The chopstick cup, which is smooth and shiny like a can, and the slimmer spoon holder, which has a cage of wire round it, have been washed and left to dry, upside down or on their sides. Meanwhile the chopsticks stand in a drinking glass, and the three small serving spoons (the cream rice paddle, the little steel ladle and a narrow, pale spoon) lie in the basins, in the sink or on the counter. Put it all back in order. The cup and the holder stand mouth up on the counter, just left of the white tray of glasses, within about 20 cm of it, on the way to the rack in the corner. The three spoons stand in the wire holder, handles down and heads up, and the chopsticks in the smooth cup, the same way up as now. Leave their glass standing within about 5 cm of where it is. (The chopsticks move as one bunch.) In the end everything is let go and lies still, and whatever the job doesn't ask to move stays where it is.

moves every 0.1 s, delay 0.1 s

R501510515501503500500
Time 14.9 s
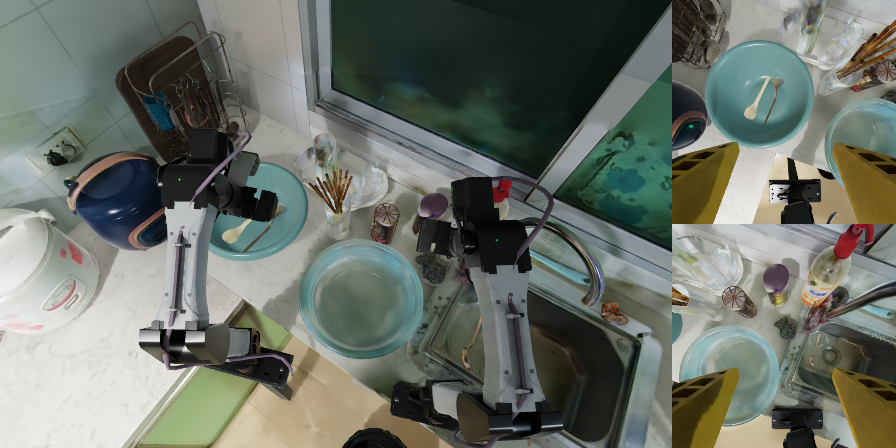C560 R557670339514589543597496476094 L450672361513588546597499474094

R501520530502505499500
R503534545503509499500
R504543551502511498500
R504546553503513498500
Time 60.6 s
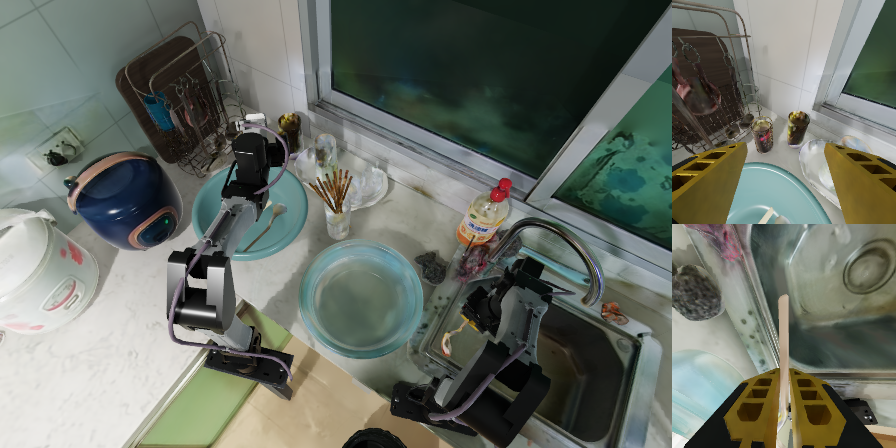C560 R576726316481598510565520426007 L454679417499521598600496502077

R446450535503512523494 L543468446517538506500
R446449538502512525494 L543471444517538506500
R447449542501511526494 L545476442517538506472
R447451544498510528494 L546479442517538506472
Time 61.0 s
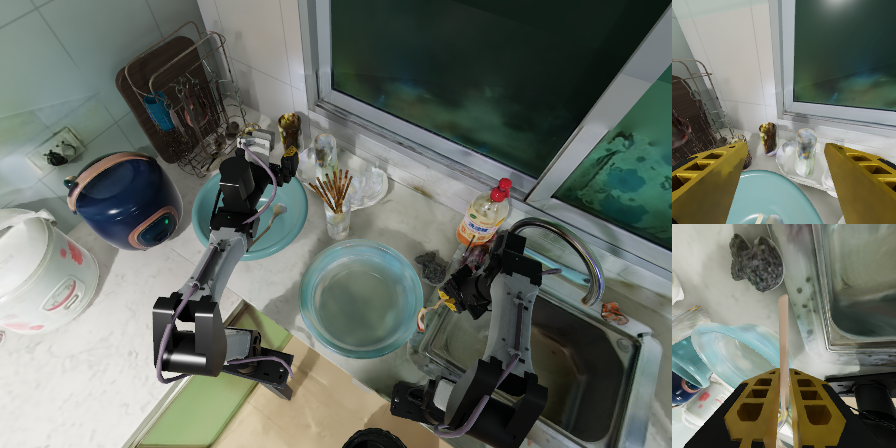C560 R560710326463592516553535423007 L465669401533504594594503467071

R448452546497509529494 L547482440518537506486
R449451547496509529494 L547484438518537506500
R449450547495508529494 L547486436517537507500
R449450546494507529494 L546488435517537507500
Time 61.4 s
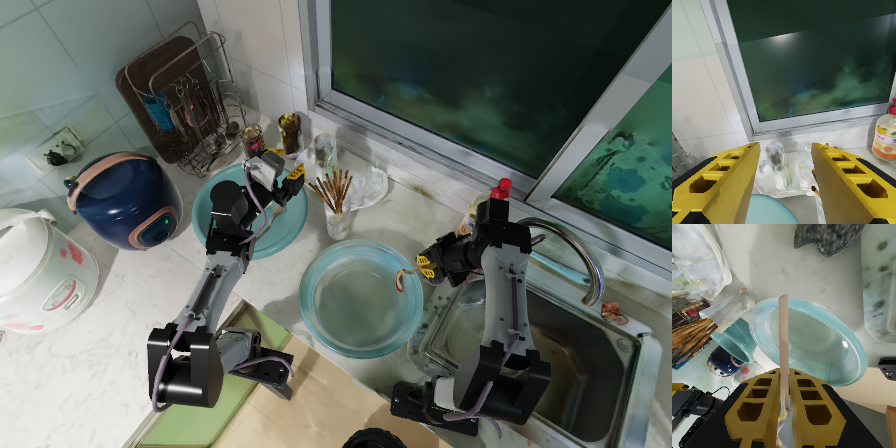C560 R545695340443579521538548421007 L476662384562487577578517440050

R449451545493506530494 L546489435517537507500
R449451544492505529494 L543492436516536507500
R450452544492504528494 L537495441513532506500
R450454543492503527494 L532496447512528506500
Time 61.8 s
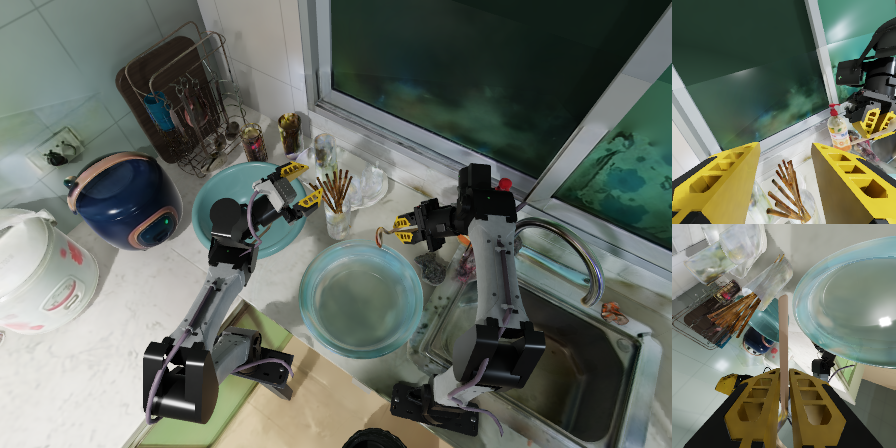C560 R530679355425562524520555419007 L488657366585478547553535422050

R454461537490502524494 L521499464507519505500
R458467531489501522494 L511501479504512503500
R473481520489500515494 L505502490502506502500
R485492510490500510494 L503502494500504502500
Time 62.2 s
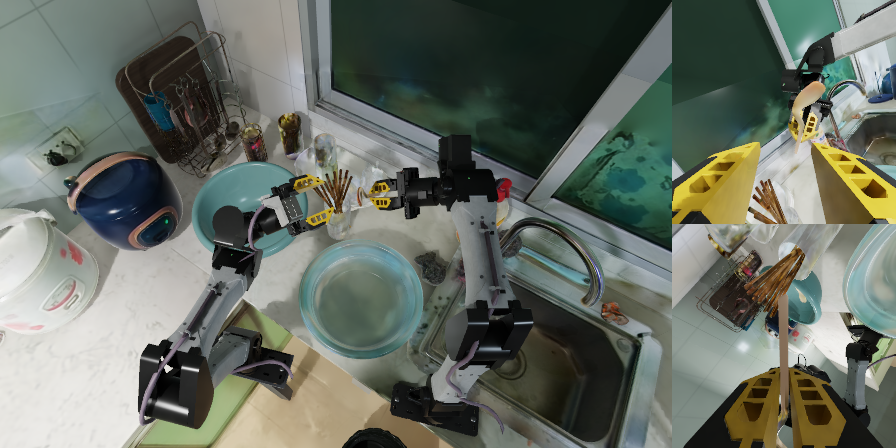C560 R516666366414545525507557418007 L494656356593477530537543418050

R493500506493500505494 L503503496499503502500
R494502505495499503494 L503502496499503501500
R495503506497499502494 L502500496
R495503506498498502494 L501500498
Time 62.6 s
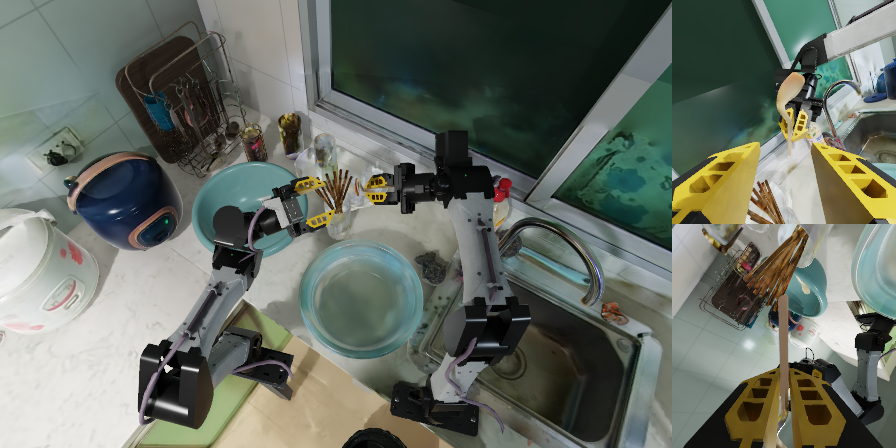C560 R515665367412542523503553415007 L495656355594478528535543417050

R496503504
R497502503
R498500500
hold
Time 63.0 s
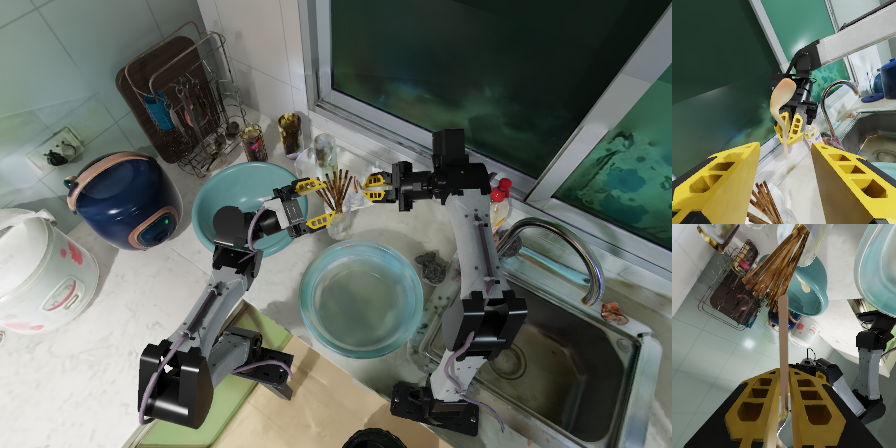C560 R514666369411541522503551414007 L495656355594478526534544417050

hold
hold
hold
L509506509498500501500
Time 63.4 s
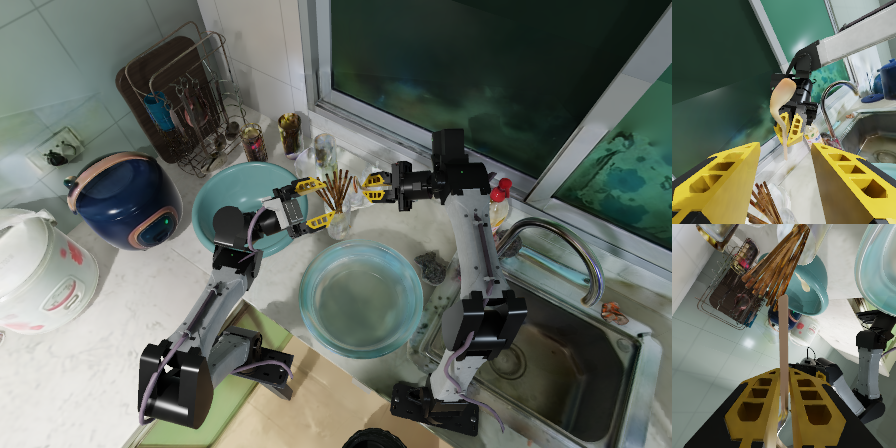C560 R514666369411541521503551414007 L495656355594478526534544417050

L518512517497500502500
L527509522497499502500
L530500524500496501500
L533485521505495499500
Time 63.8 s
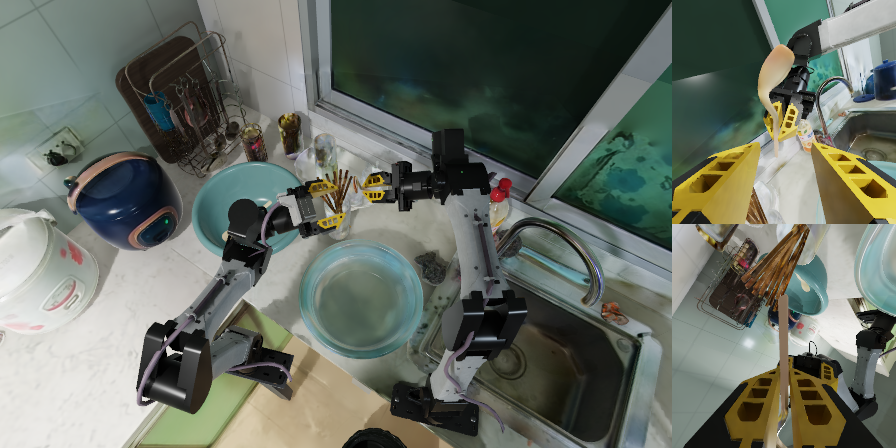C560 R514666368411541521503551414007 L502663358596483524528537412050

L534479520506494498500
L521481517505494498500
L508484514505494499500
L500486511505494499500
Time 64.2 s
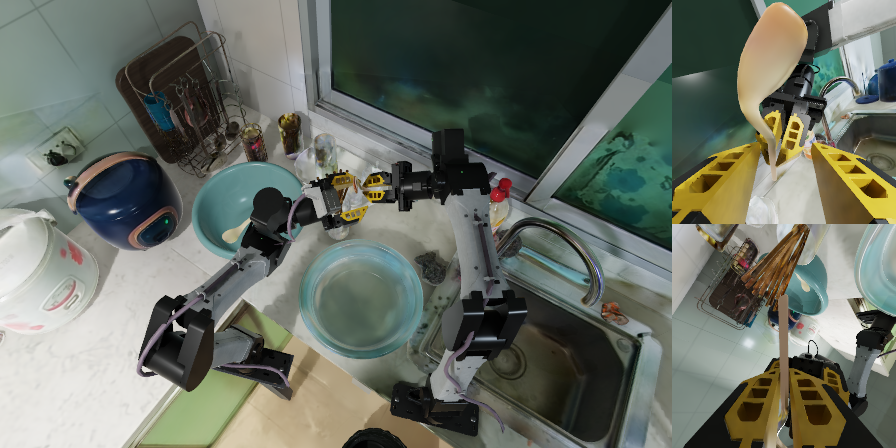C560 R514666368411541521503551414007 L512662361596483524529538412050

L500487508505496499500
L500488506504497499500
L500488506504497499500
L500490504503498499500
